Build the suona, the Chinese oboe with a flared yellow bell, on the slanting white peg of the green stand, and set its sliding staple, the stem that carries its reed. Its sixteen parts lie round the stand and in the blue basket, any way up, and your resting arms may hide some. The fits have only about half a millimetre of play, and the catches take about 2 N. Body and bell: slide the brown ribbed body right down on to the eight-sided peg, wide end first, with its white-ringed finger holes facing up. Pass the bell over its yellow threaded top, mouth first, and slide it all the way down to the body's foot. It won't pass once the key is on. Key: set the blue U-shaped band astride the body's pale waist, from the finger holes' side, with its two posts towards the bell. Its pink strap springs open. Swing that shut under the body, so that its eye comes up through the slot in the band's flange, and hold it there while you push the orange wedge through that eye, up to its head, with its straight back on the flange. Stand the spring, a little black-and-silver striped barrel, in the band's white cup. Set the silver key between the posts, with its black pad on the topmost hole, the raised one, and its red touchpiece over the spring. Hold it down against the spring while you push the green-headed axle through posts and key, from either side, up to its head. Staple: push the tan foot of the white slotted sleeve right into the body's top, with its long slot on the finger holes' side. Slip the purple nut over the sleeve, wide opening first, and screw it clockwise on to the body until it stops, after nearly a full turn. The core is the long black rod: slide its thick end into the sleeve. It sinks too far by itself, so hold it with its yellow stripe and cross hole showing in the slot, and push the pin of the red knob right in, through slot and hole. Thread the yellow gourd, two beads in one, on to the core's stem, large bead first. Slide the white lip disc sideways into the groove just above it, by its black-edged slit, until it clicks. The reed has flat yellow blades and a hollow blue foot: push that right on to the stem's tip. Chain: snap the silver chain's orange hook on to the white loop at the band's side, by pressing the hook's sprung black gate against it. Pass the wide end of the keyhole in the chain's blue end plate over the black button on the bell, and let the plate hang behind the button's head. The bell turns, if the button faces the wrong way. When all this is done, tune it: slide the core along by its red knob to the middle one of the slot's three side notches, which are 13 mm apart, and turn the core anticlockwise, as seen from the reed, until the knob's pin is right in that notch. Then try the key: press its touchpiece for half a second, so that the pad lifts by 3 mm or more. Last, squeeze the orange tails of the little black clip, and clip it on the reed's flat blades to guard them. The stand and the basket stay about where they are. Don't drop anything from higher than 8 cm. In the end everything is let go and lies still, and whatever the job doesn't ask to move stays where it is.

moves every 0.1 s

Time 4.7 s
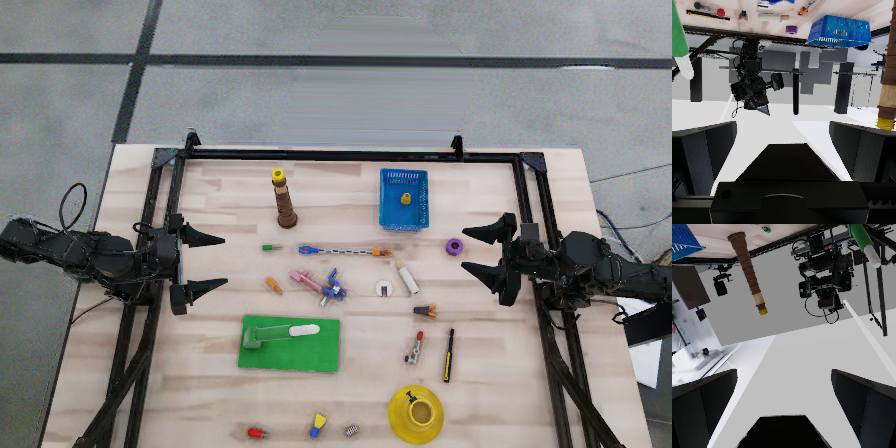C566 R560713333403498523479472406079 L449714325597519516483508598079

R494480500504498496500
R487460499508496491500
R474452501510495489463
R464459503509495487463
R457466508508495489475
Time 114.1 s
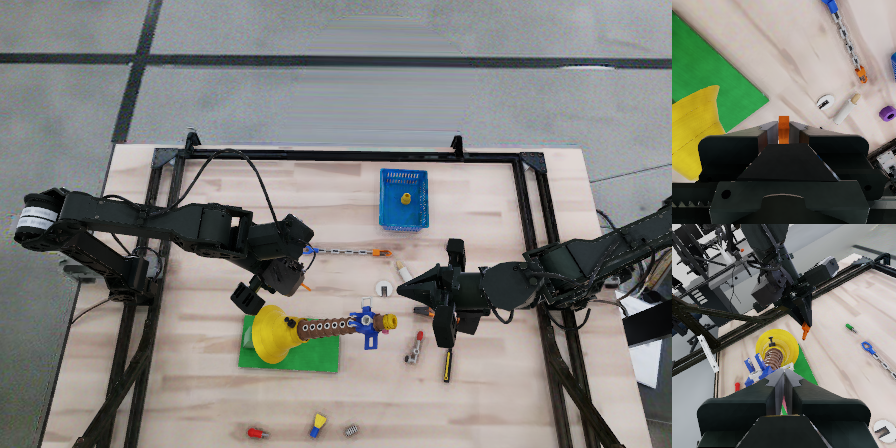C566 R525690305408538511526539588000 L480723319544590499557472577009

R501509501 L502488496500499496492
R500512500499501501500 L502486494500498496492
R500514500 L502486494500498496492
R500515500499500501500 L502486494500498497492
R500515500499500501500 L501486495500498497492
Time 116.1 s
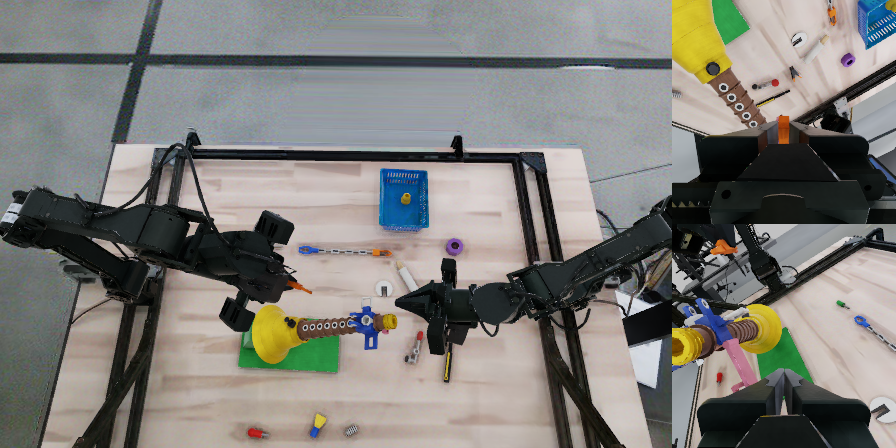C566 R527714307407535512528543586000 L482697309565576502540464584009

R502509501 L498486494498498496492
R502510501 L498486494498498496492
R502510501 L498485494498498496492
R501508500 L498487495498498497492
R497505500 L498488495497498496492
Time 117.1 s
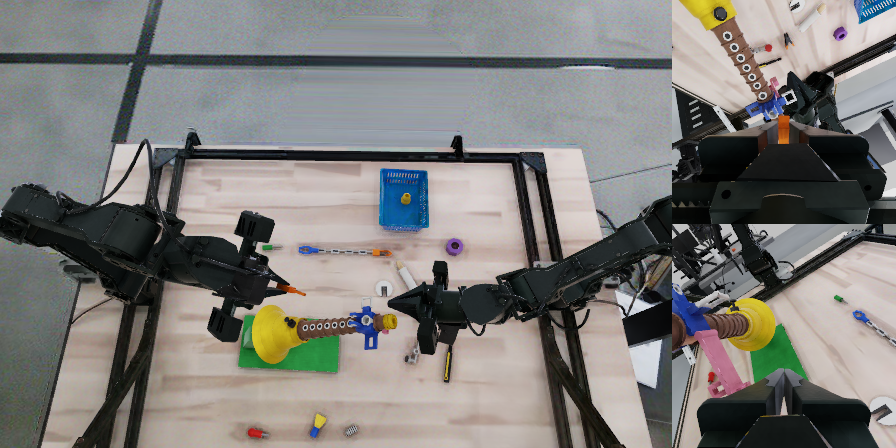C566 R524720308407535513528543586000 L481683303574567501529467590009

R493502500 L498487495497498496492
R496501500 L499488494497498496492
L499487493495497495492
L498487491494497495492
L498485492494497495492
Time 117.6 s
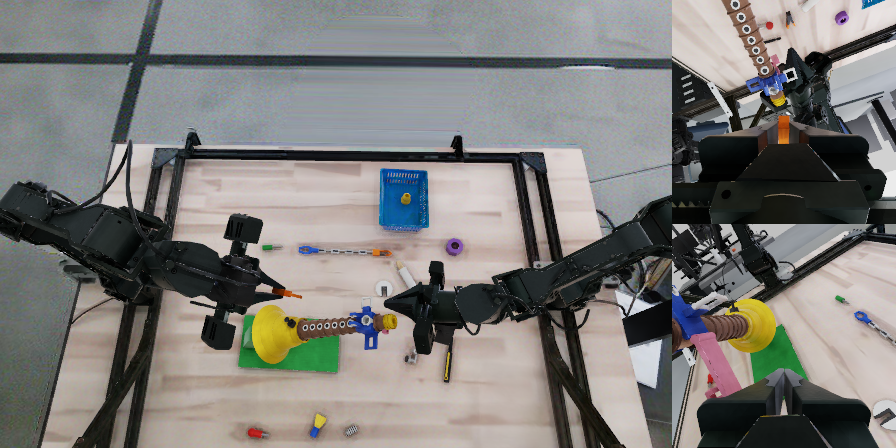C566 R523720308407535513528543586000 L480677299579561500522472593009

L498487492494497496492
L502491491493496496492
L506496488492496496492
L508498487492496496492
L507498488492496496492
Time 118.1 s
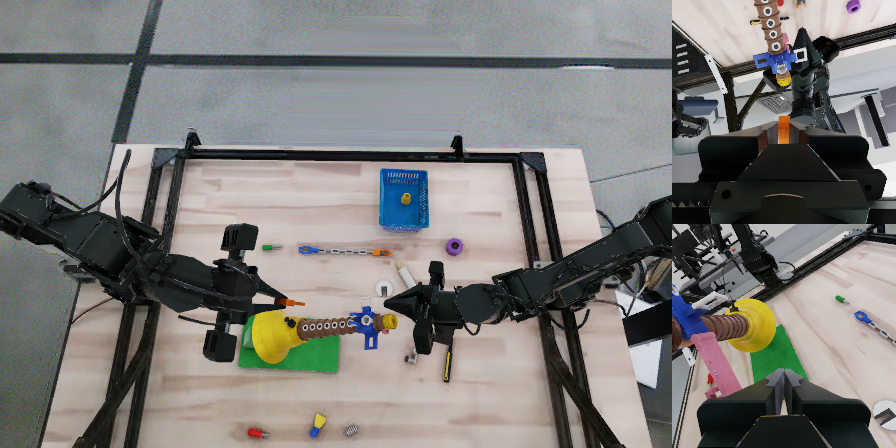C566 R523720308407535513528543586000 L482673293583555498514482597009

L507503492495496498492
L508509494497498500492
L509512495497498501492
L509512495497498501492
L509512495497498501492
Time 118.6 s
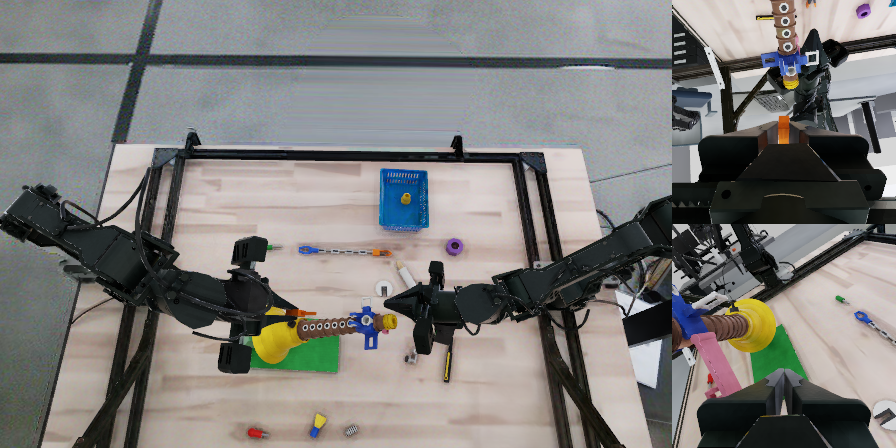C566 R523720308407535513528543586000 L486678290584555498509489599009

L508512495
L509512495498499501492
L507509495498499500492
L506510497498498501492
L506512497
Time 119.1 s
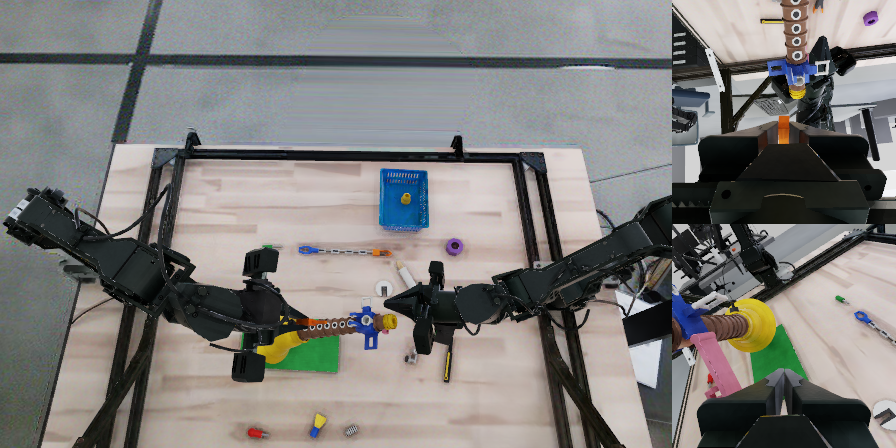C566 R523720308407535513528543586000 L490683288583556499507492599009

L507514498498499501492
L507514498498499501492
L507513497498498501492
L507514497
L507513498499499501492
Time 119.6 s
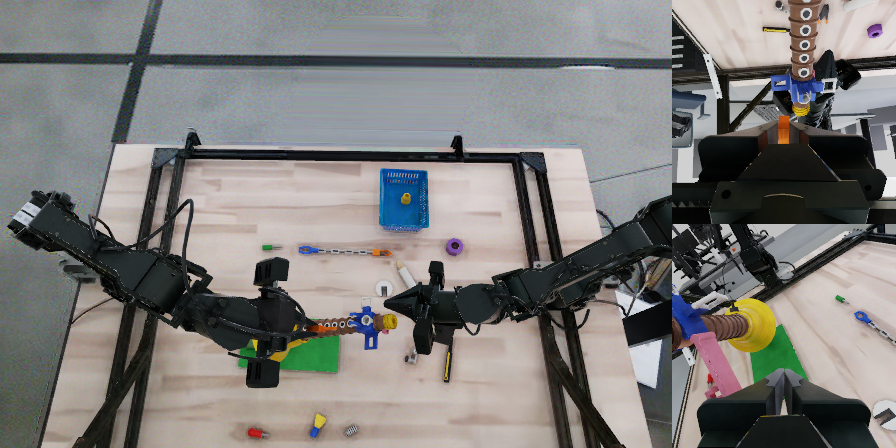C566 R523720308407535513528543586000 L494690287582557499505494600009

L506511498499499502492
L505512498
L505513498498499501492
L505515498498498501492
L505515498
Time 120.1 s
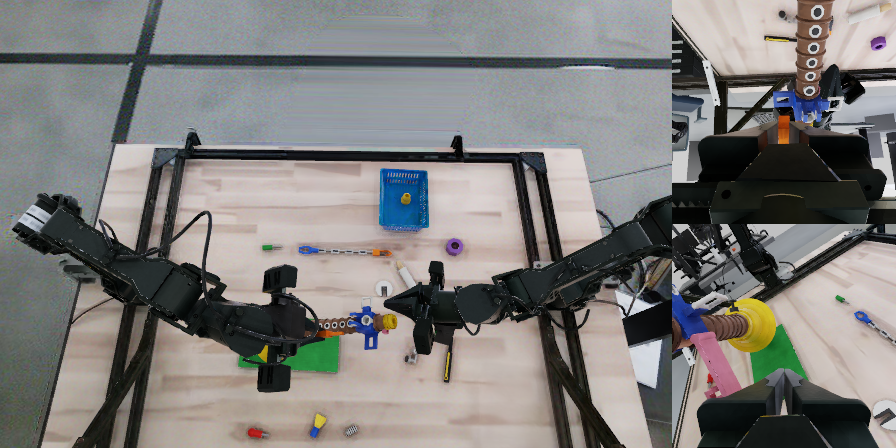C566 R523720308407535513528543586000 L496695286581559500503497600009

L506514499499499501492
L506514499498499501492
L505514498498498501492
L504514498499498502492
L504513499
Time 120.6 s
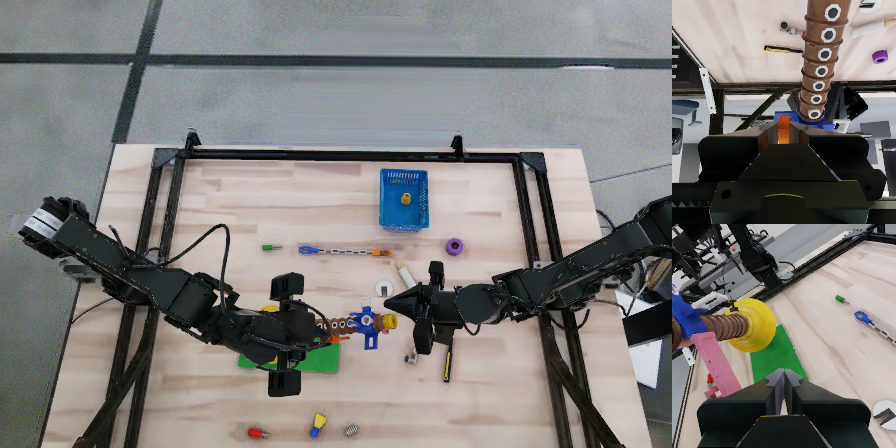C566 R523720308407535513528543586000 L498702285580560501500499600009

L503511500499499501492
L503511500
L502510499498500501492
L503510499
L502508499499499501492
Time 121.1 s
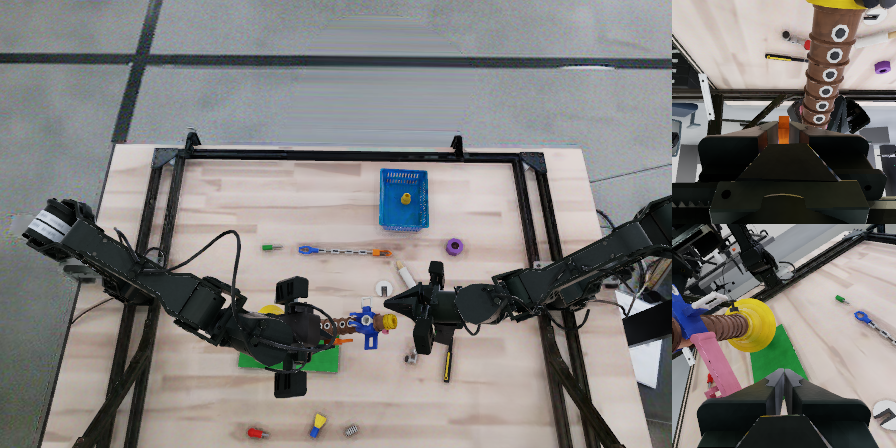C566 R523720308407535513528543586000 L500708285579562500499501600009

L501505499
L501504500
L502505500
L502506500
L502505500499499501492
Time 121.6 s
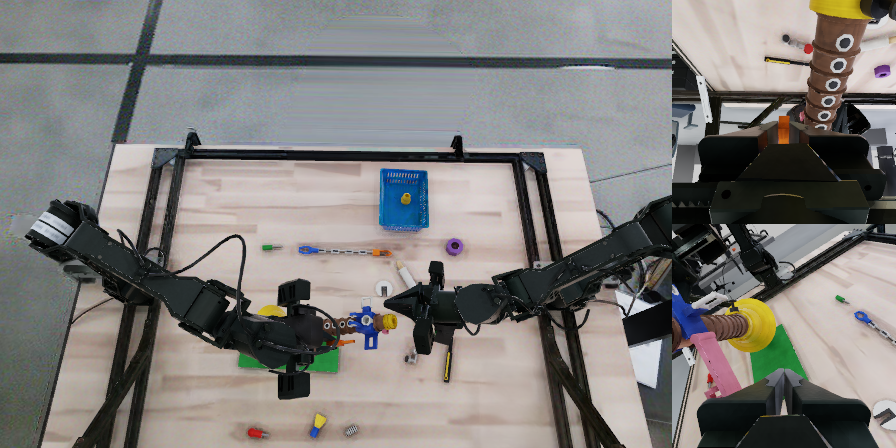C566 R523720308407535513528543586000 L501710285578562501498501600009

L502505500
L502504500
L502504499
L501503500
L502502500
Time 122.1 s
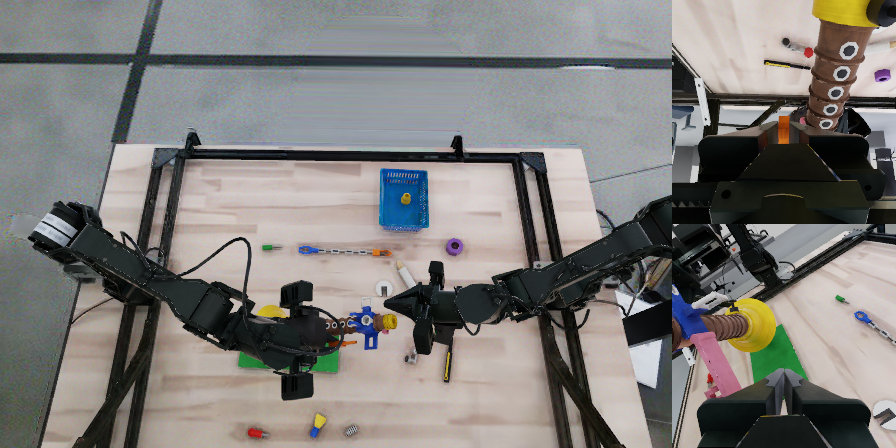C566 R523720308407535513528543586000 L502712285578563501497502600009

L503502500
L504502500
L503501500
L504501500
L504501499
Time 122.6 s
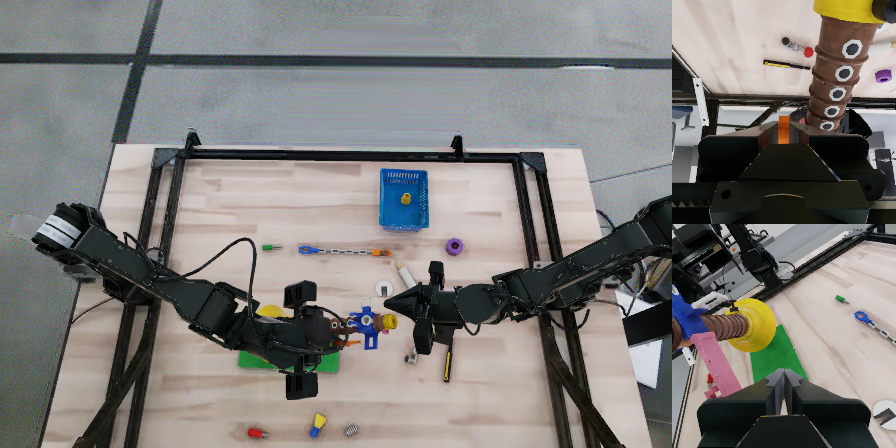C566 R523720308407535513528543586000 L503713285578563501497502600009

L504502499
L502501500
hold
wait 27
R501503491
R503507481
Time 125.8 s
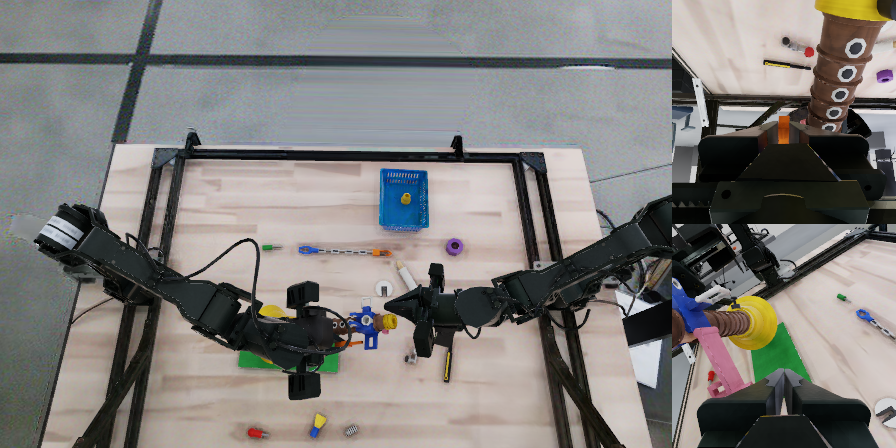C566 R523721307407535512527542586000 L504713285578563501497502600009

R502506474
R500502475
R498498474
R497496474
R495493475
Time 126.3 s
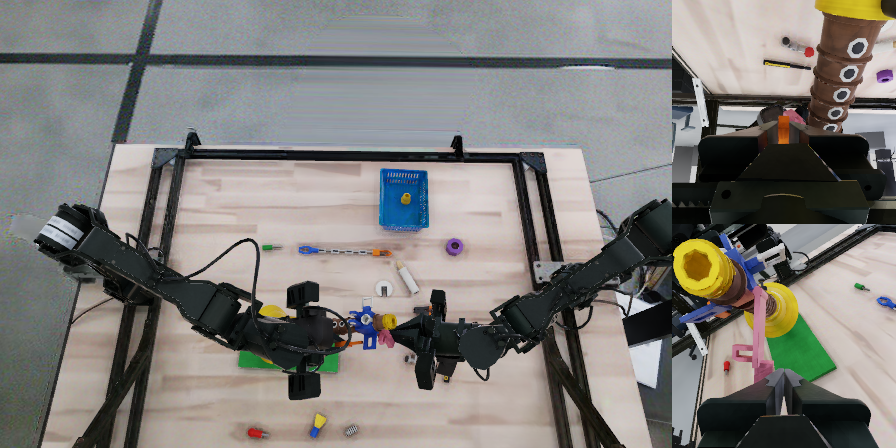C566 R522721293407535513527542587000 L504713285578563501497502600009

R493491477
R495494486
R495492489
R493490488
R493490489
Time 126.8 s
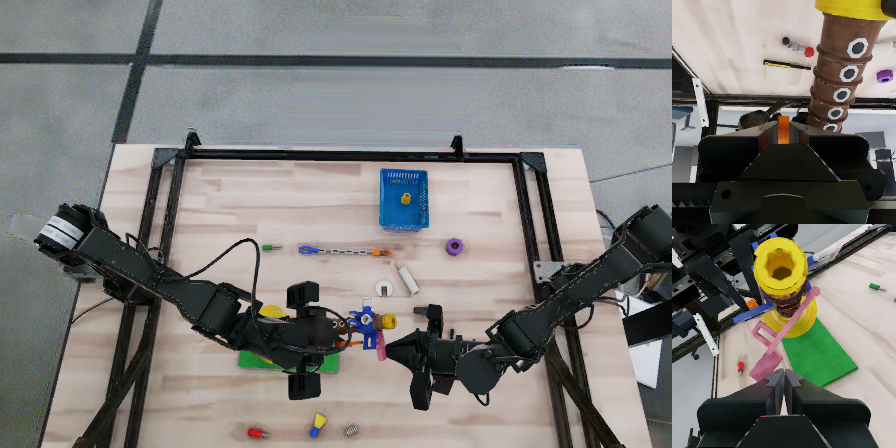C566 R519717285407535513527542587000 L504713285578563501497502600009

R494492493
R495493496
R495492496
R495492496
R495492496499500500500
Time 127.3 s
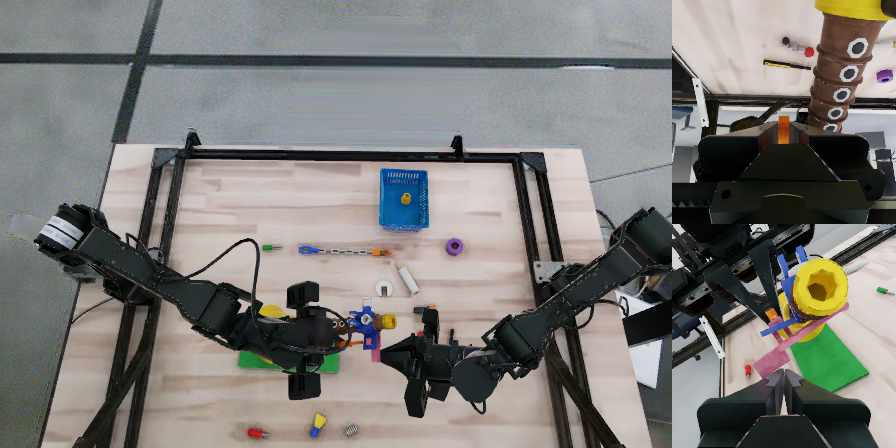C566 R517714283407535513527542587000 L504713285578563501497502600009

R497495498
hold
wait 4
R499499500
R498496500
R498498499
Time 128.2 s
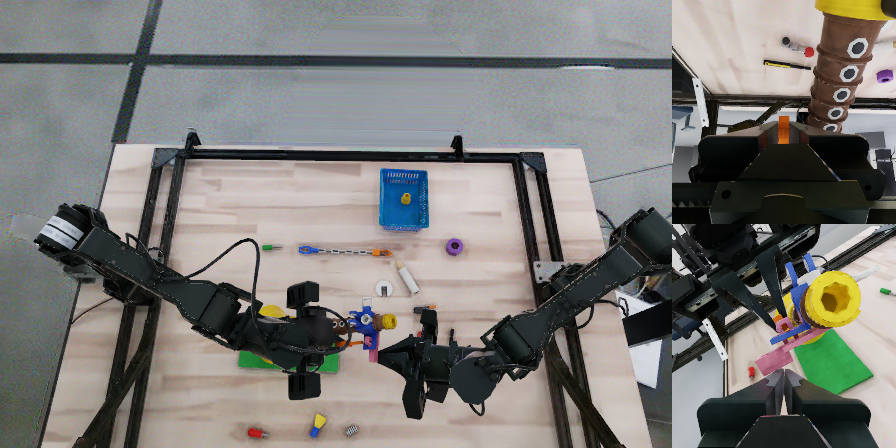C566 R516712282407535512527543586000 L504713285578563501497502600009

hold
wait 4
L501500500499500500492
L501499501498501500492
hold
L500499501498501500492
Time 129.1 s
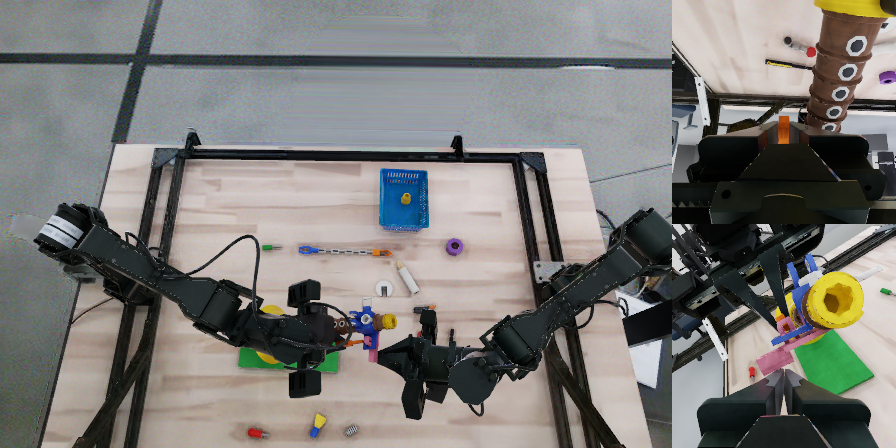C566 R516712282407535512527543586000 L505713286578563499498504600009

L500499501498501500492
L501499500498502500492
L501499500498502500492
L501498500498501499492
L500498501497501499492
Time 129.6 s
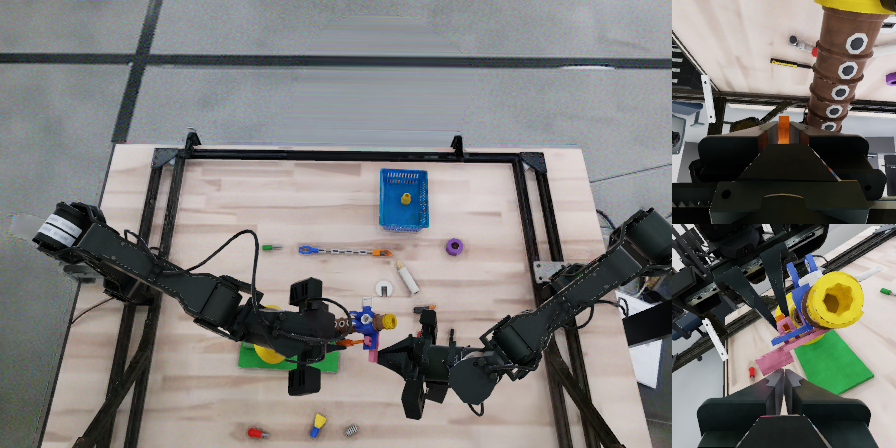C566 R516712282407535512527543586000 L505713286578562495500507600009

hold
L500499501498501500492
L501499501498501500492
L501498500498502500492
hold
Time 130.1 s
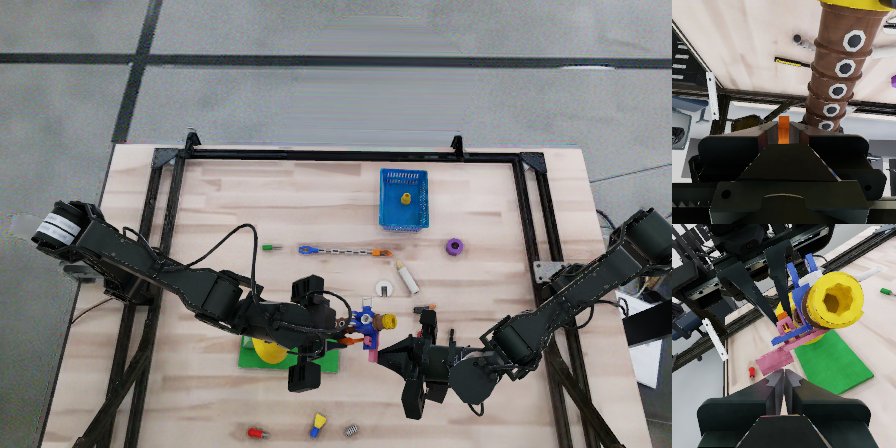C566 R516712282407535512527543586000 L505712286578562492502511599009

L502498499
L503497500
L502497499
hold
L500499499
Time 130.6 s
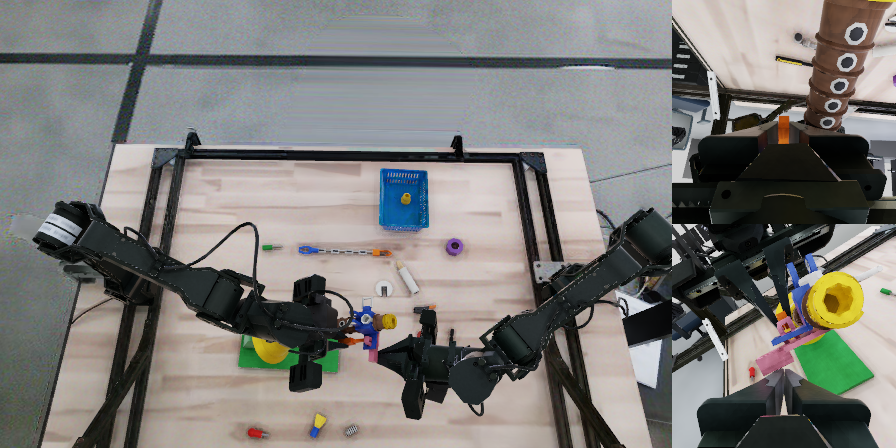C566 R516712282407535512527543586000 L506712286578562491502511599009

L501499498
L501499499
L501498499
L500499498
L500498499
L501499500
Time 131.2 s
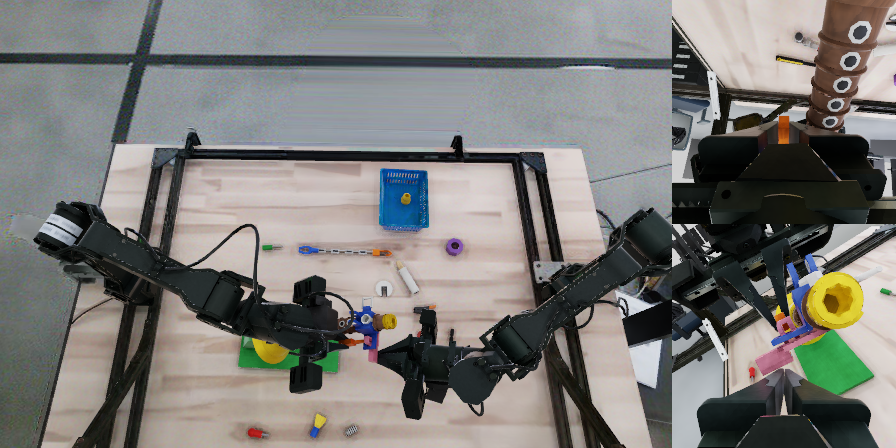C566 R516712282407535512527543586000 L506712285578562492502511599009

hold
L501498500500501500492
L501498501
L501498500
hold
